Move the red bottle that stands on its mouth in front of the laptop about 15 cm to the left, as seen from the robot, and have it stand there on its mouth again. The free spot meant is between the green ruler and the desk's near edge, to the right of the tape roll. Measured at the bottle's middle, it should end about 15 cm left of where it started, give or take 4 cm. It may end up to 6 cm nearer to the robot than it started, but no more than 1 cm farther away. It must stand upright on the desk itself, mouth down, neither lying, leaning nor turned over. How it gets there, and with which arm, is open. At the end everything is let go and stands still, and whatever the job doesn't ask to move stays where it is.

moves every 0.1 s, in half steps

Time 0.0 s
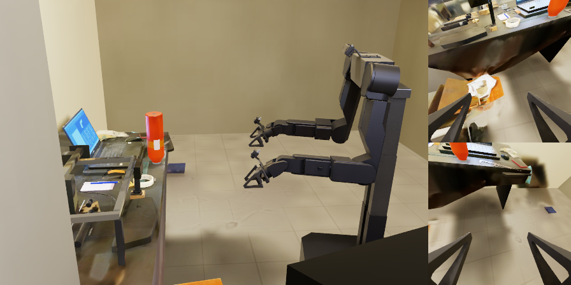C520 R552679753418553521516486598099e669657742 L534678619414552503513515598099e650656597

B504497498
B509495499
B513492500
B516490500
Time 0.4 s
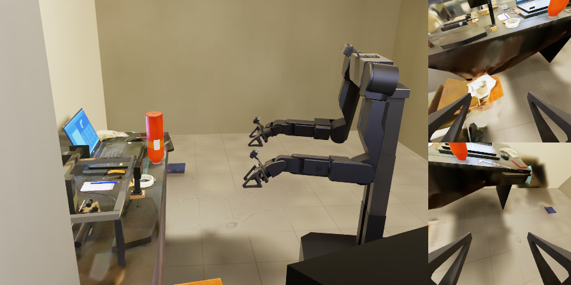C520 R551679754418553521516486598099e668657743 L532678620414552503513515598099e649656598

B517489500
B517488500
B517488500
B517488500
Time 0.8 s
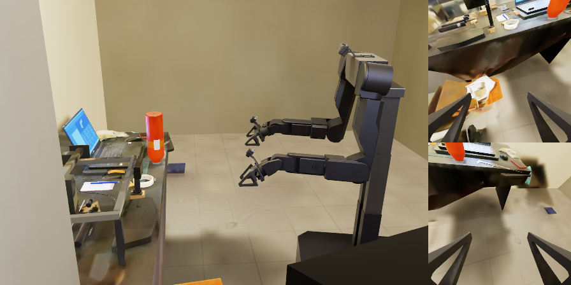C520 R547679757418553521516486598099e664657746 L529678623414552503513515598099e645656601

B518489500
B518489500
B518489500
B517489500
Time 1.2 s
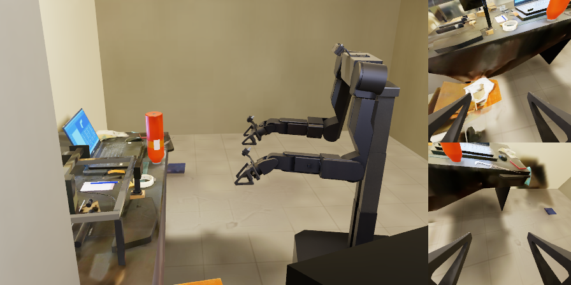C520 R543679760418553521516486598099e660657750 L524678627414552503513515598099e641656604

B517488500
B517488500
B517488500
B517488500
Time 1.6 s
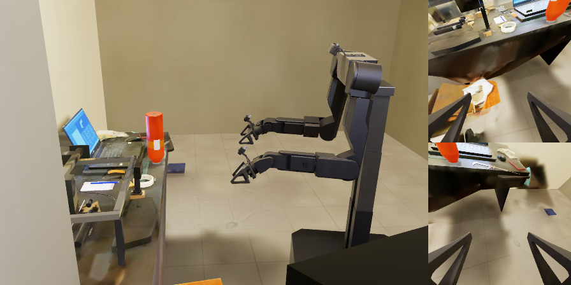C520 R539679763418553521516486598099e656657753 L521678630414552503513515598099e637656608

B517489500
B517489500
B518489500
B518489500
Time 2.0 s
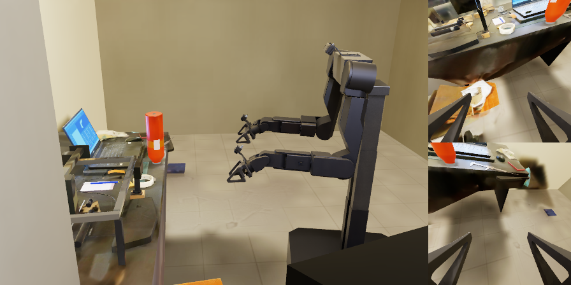C520 R535679766418553521516486598099e652657756 L517678633414552503513515598099e633656611

B518488500
B517488500
B517488500
B517488500
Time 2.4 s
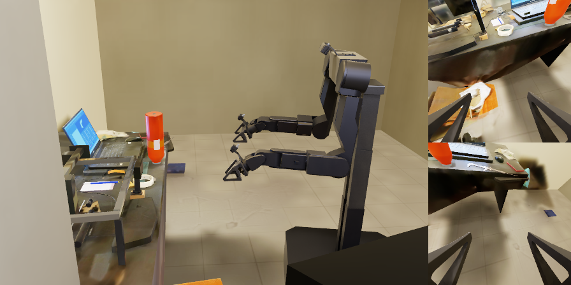C520 R531679770418553521516486598099e648657759 L513678636414552503513515598099e629656614

B517489500
B517489500
B517489500
B517489500
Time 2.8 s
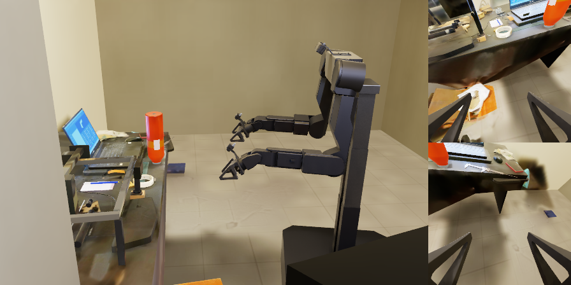C520 R528679772418553521516486598099e645657762 L510678639414552503513515598099e626656617

B518488500
B518488500
B518488500
B518488500
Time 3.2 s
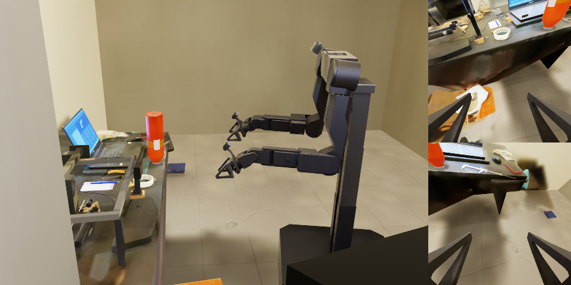C520 R524679776418553521516486598099e641657765 L506678642414552503513515598099e622656620

B517489500
B517489500
B517489500
B517488500
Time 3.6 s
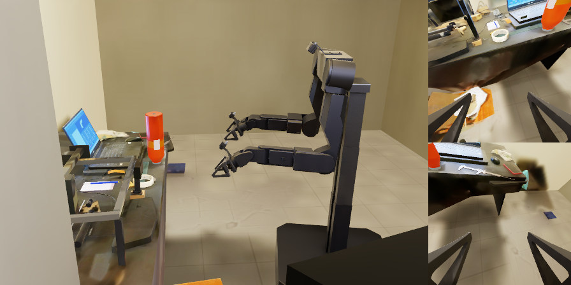C520 R519679779418553521516486598099e637657769 L501678646414552503513515598099e617656623

B517488500
B517488500
B517488500
B517489500
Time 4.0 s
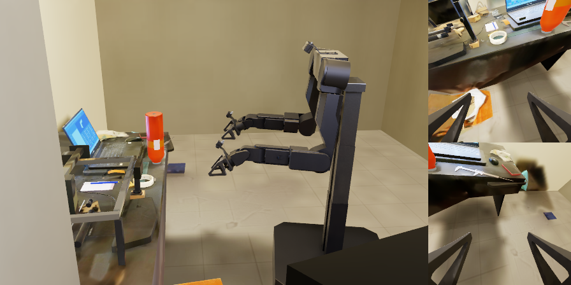C520 R516679783418553521516486598099e633657772 L497678649414552503513515598099e614656627

B518489500
B518489500
B518489500
B517488500
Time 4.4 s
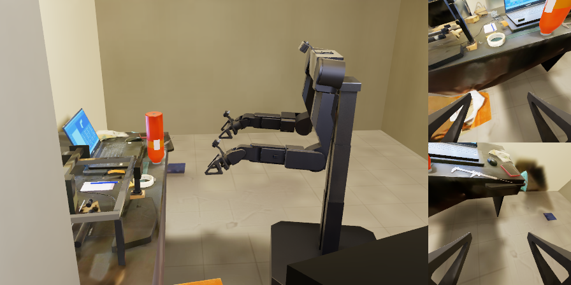C520 R512679785418553521516486598099e629657775 L494678652414552503513515598099e610656629

B517488500
B517488500
B517488500
B517489500
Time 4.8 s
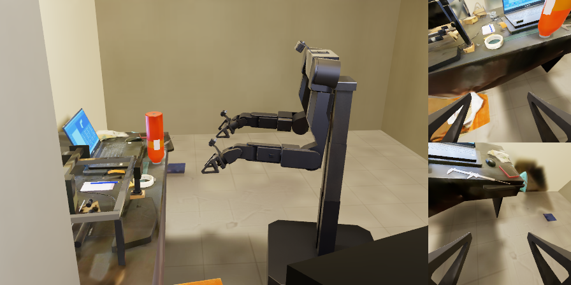C520 R508679789418553521516486598099e625657778 L490678655414552503513515598099e606656633

B517489500
B517489500
B518489500
B518488500
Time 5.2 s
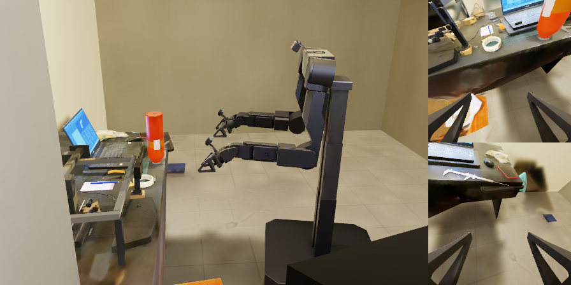C520 R504679792418553521516486598099e621657782 L486678659414552503513515598099e602656636

B518488500
B518488500
B517488500
B517489500
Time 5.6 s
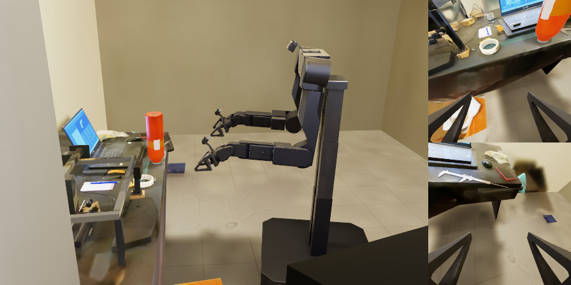C520 R500679795418553521516486598099e617657785 L482678662414552503513515598099e598656640

B517489500
B517489500
B517489500
B517488500
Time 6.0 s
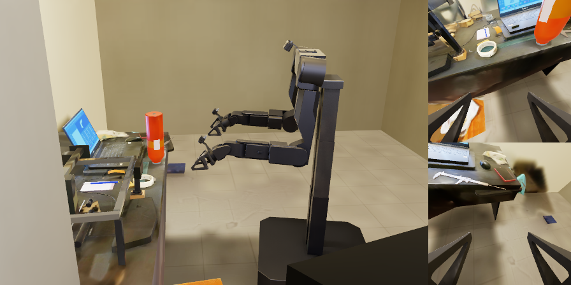C520 R496679798418553521516486598099e613657788 L478678665414552503513515598099e594656643

B517488500
B517488500
B518488500
B518489500
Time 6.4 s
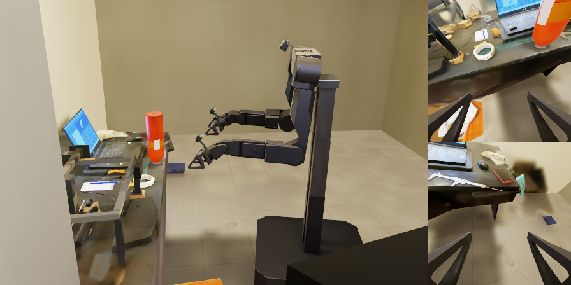C520 R492679802418553521516486598099e610657791 L474678668414552503513515598099e590656646

B518489500
B517489500
B517489500
B517488500
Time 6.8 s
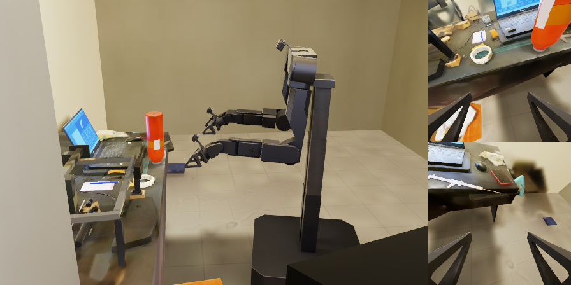C520 R488679805418553521516486598099e606657794 L470678671414552503513515598099e586656649

B517488500
B517488500
B518488500
B518489500
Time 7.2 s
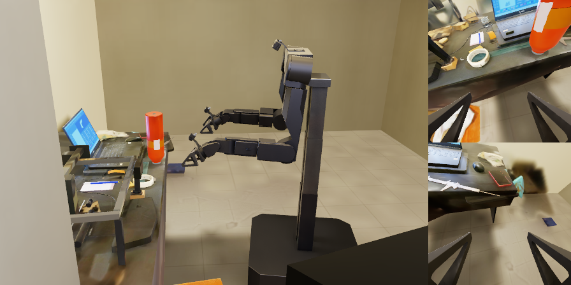C520 R484679808418553521516486598099e602657798 L466678675414552503513515598099e582656652

B518489500
B517489500
B517488500
B517488500
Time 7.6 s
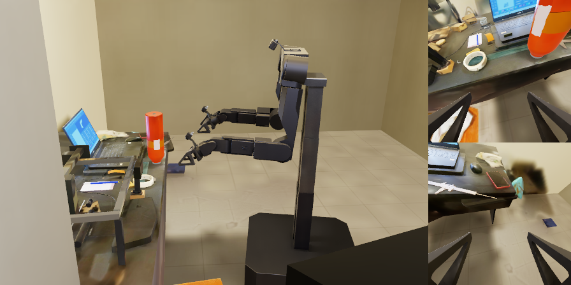C520 R481679811418553521516486598099e598657800 L463678677414552503513515598099e579656655

B517488500
B513491500
B509494500
B505497500
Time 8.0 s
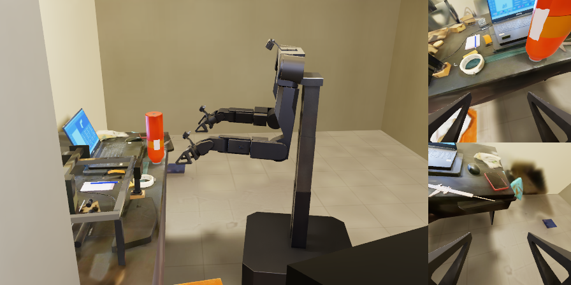C520 R477679814418553521516486598099e595657803 L459678680414552503513515598099e575656658

hold
hold
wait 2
L501490522503500508500
L502480544506502517500
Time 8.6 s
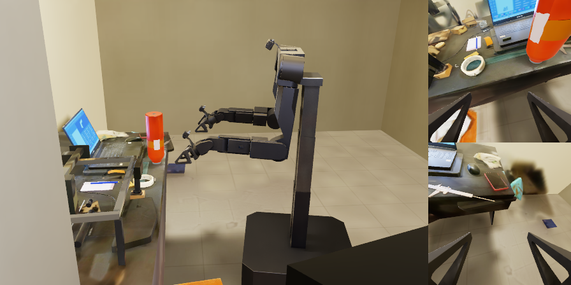C520 R477679814418553521516486598099e594657803 L459677680413550503512515598099e575656658

L502466587514504528500
L504458615519506536500
L493456624519506538500
L482460616517506536500
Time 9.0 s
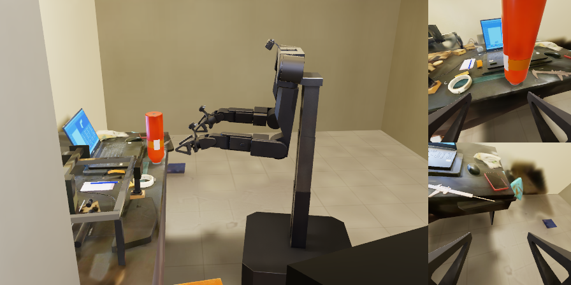C520 R477679814418553521516486598099e594657803 L457667698403524509511508599099e577659670

L462476592516504530500
L444484575514504526500
L448498546508502517500e435488513
L459512526505502507500e447488497
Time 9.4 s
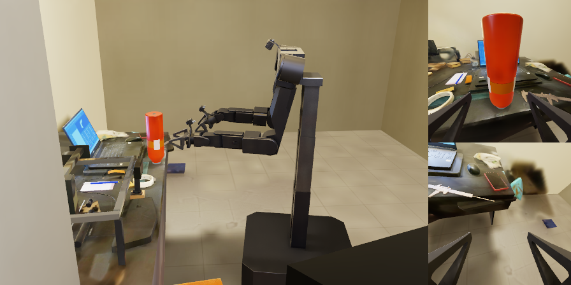C520 R477679814418553521516486598099e594657803 L448660712401501511511499599099e568658678

L482516513
L491516493
L497508490
L497506492
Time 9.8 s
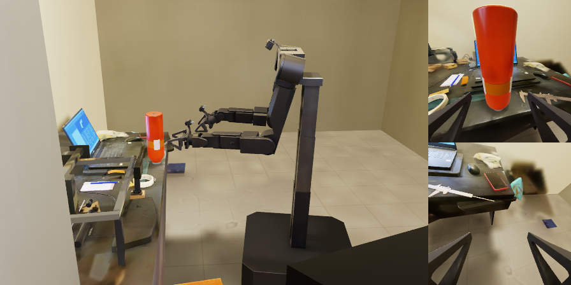C520 R477679814418553521516486598099e594657803 L446662715401500514514500599099e565657678

L497504492
L497504492
L497502492
L497502494
L497502494
L497502494
L497502494
L497502494
L497502496
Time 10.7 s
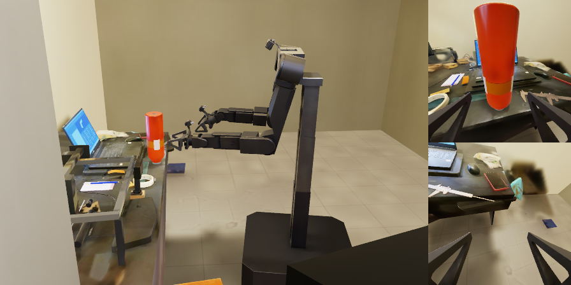C520 R477679814418553521516486598099e594657803 L446662714401500513513500599099e565657678

hold
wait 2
L480498501
L460496502
L438496505
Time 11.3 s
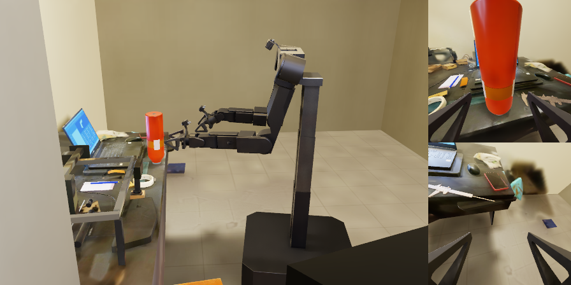C520 R477679814418553521516486598099e594657803 L441661715401500514514500599099e559655678

L428500506
L432510506
L442512506e433470499
L459516508e449474497
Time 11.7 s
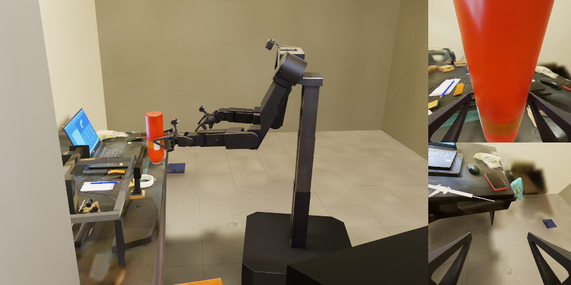C520 R477679814418553521516486598099e594657803 L428660716401499513513499599099e546650680

L469514508
L482512504
L491510505
L497506506500502500475
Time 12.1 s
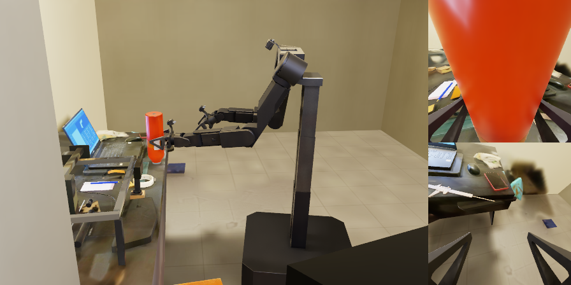C520 R477679814418553521516486598099e594657803 L424662716401500513513500599093e541647680

L499502506502502500475
L501502504500500500488
L501502504500500500490
L501502504500500500491
L501502504500500498491
L499488504500500502490
L495472505
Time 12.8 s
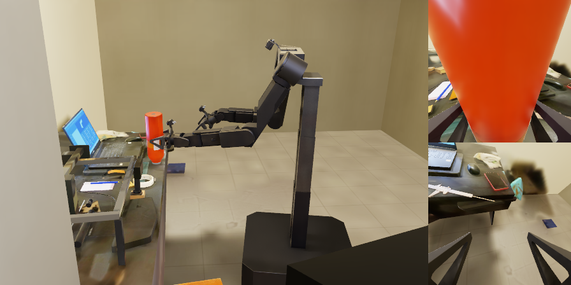C520 R477679814418553521516486598099e594657803 L424662716401500513513500599084e541647680

L493456505501500506490
L493440505501500508490
L493430507501502510490e492496487
L495422509502502514490e492494485
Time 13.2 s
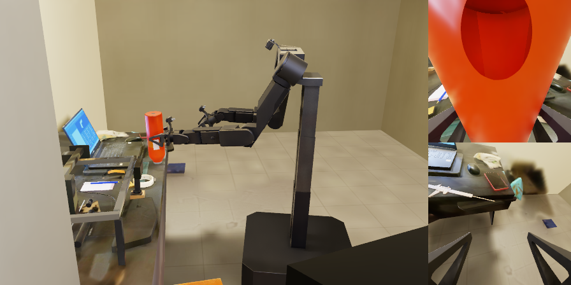C520 R477679814418553521516486598099e594657803 L423656716401500513513500599084e540647679

L497442506499502510490
L501474504
L503488504
L503490504
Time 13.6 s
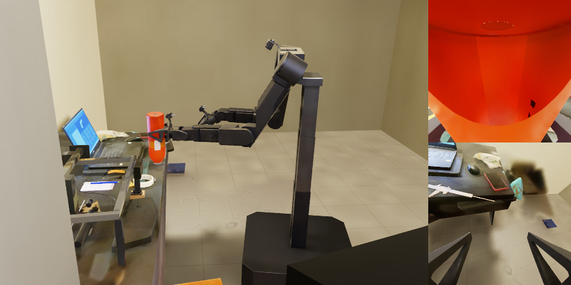C520 R477679814418553521516486598099e594657804 L422652716401498513513500599084e539646678

L503490504
L503492504
L503492504
L503492504
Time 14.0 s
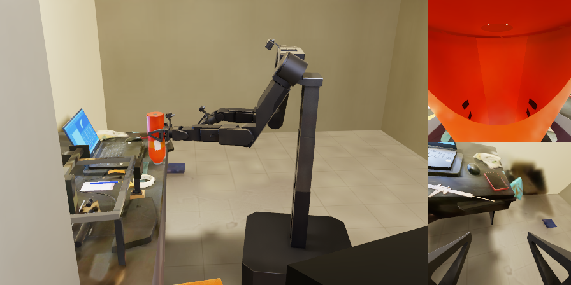C520 R477679814418553521516486598099e594657804 L422652716401498513513500599083e539646678

L503494504
L501494504
L500494502
L500494502
L500494502
L500494502
L498494502
L498494502
L498494502
L498494502
L498494502
L498494502
L498494502
L498494502
L498494502
L498494500
L498496502
L500494484
L501496465
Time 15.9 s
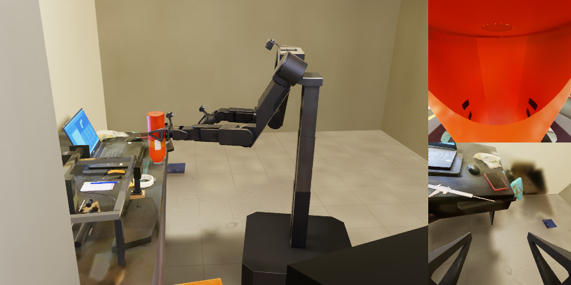C520 R477679814418553521516486598099e594657804 L423651716401497514514500599083e540646676

L505498423
L508508388
L511510363
L510508363
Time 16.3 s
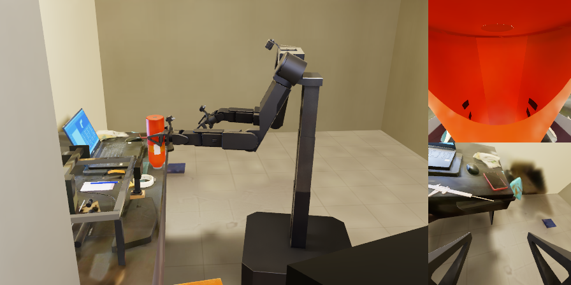C520 R478679815418553521516486598099e595657804 L424652702401497515515500599083e543647666

L507506384
L506512402
L506526430
L506538447
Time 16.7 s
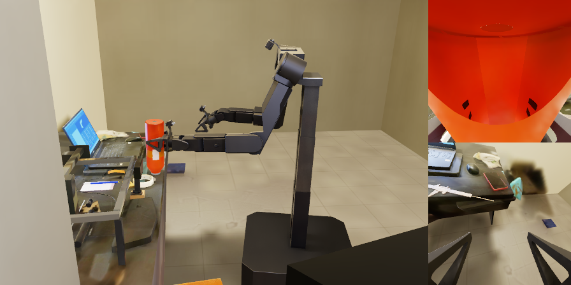C520 R477679815418553521516486598099e595657804 L425652684401495515515500599083e547646655

L503546467
L504556475499496492490
L505562479499496490490
L507570479498498486490
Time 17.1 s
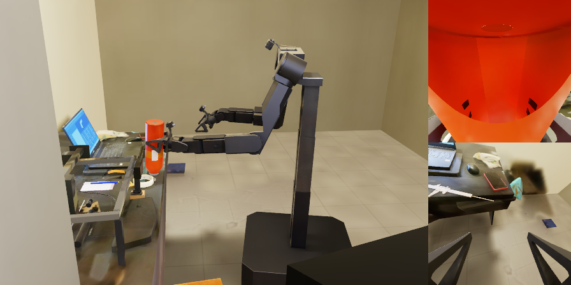C520 R477679814418553521516486598099e595657804 L425651682402490515515500599083e546646655

L511574480497498482490
L515576480497496480490
L517580479497496480490
L519584479497496480490
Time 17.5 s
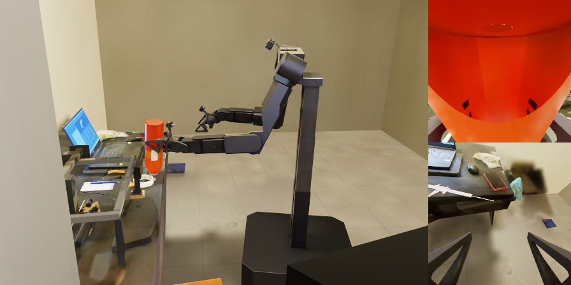C520 R477679814418553521516486598099e595657804 L425651682402490515516500599083e546646655

L519584479497496480490
L519582479497496480490
L519582479497496480490
L519582479497496480490
L519584479497496480490
L519584479497496480490
L519582479497496480490
L519584479497496480490
L508564485497496482490
L499546490497496482490
L493534493498496486490
L492520497501498490490
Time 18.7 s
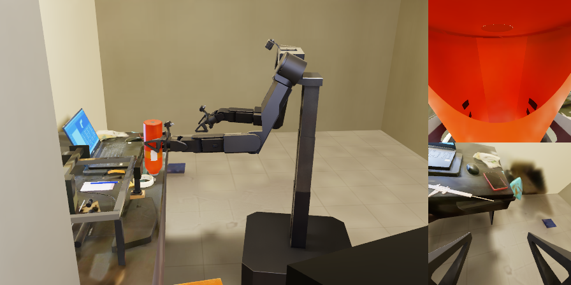C520 R478679815418553521516486598099e595657804 L423652682401494515515500599083e545645655

L492518499501498492490
L492512499
L494514501
L496516501
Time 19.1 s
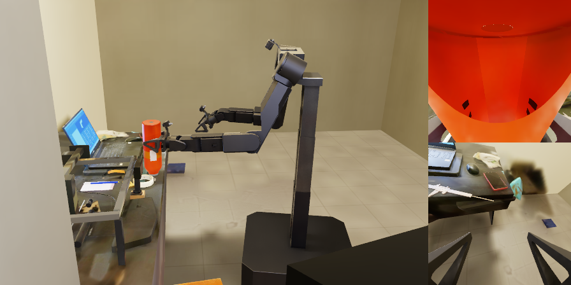C520 R478679815418553521516486598099e595657804 L422652682401496514514500599083e544645655

L498518500
L498518502
L498518502
L498518502
L498518502
L498518502
L500514502
L500512502
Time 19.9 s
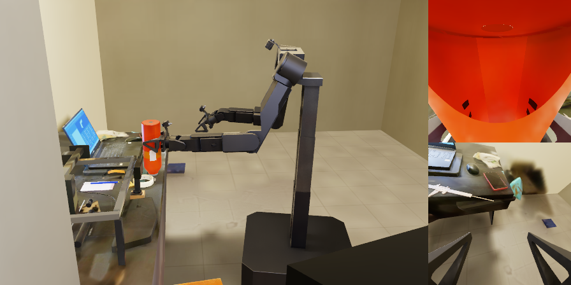C520 R478679815418553521516486598099e595657804 L422652682401496514514500599083e543645655

L502512502
L502512502
L502512502
L502512502
L502512502
L502512502
L502512502
L502512502
L502510502
L504510499500500498518
L504510499500500498518
L502506500500500500513
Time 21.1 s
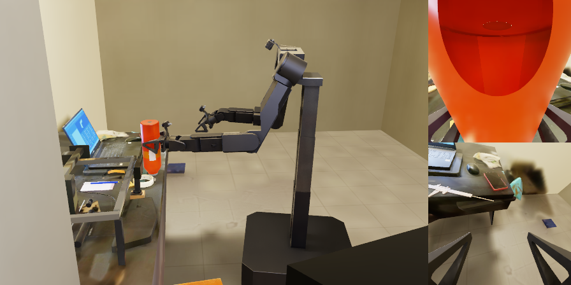C520 R477679814418553521516486598099e595657804 L421653682401497514514499599099e543645656

L501502496
L501502496
L503502495
L503500495
L523500493
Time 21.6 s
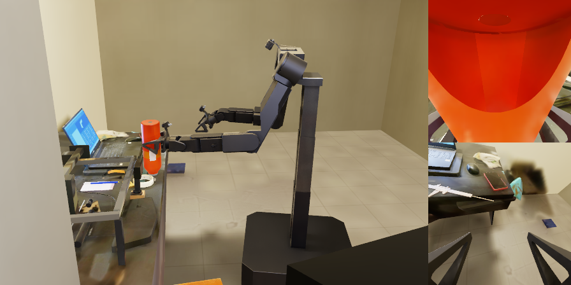C520 R477679814418553521516486598099e595657804 L422653682401497514514499599099e545645656

L545498489
L581498484
L596490476
L591480475
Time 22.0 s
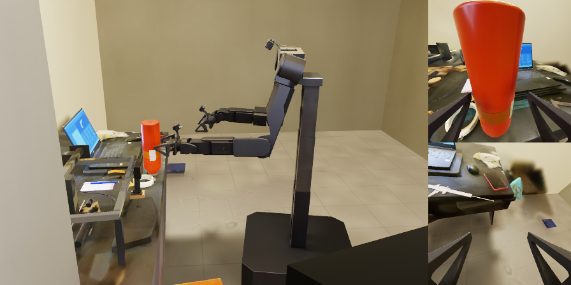C520 R477679814418553521516486598099e595657804 L437657683401500514514498599099e557651654

L577472471497500507500
L551468472497500507500
L533472477
L516480482
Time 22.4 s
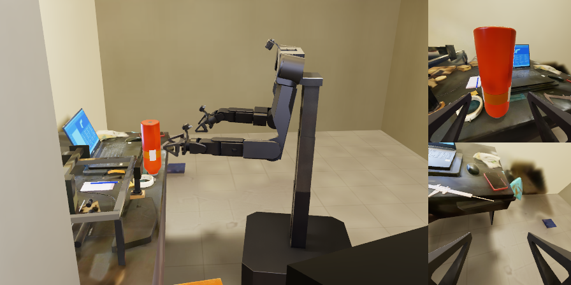C520 R477679814418553521516486598099e595657804 L446655681401498514515499599099e567653651

L507484481
L505486481
L505486481
L505488481
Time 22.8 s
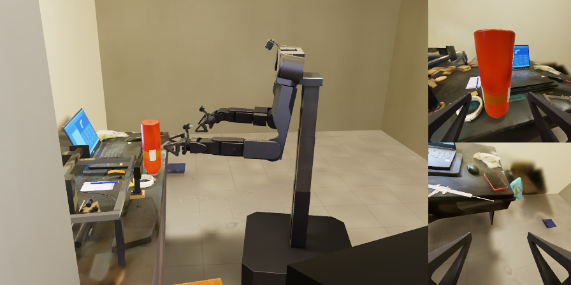C520 R477679814418553521516486598099e595657804 L446655681401498515515498599099e567653651

L503488481
L503490481
L503490481
L503488481
L503490481
L503488481
L503488481
L503490481
L503488481
L503488481
L503488481
L503488481
L503488481
L504492485
L503498493
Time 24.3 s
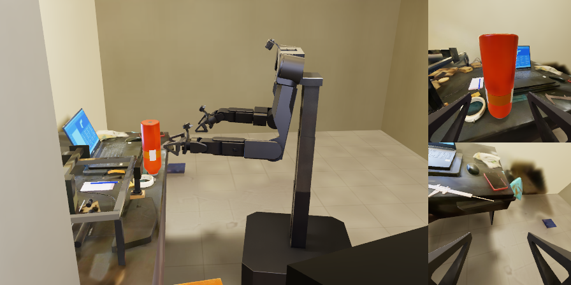C520 R477679814418553521516486598099e595657804 L446654679401497514514500599099e568652649

hold
hold
hold
hold
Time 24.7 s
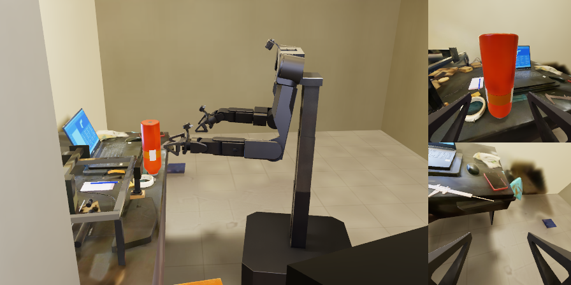C520 R477679814418553521516486598099e595657804 L446654679401497514514500599099e568652649

hold
hold
hold
hold
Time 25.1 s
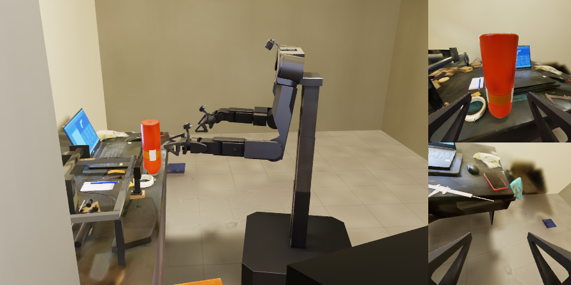C520 R477679814418553521516486598099e595657804 L446654679401497514514500599099e568652649

hold
hold
hold
hold
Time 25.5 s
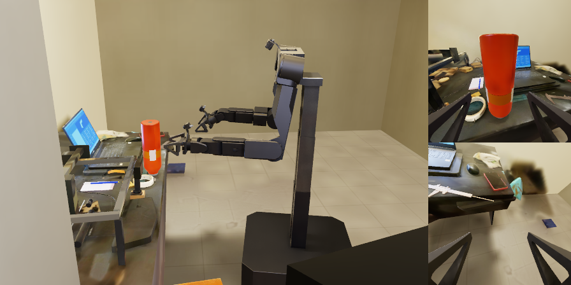C520 R477679814418553521516486598099e595657804 L446654679401497514514500599099e568652649

done
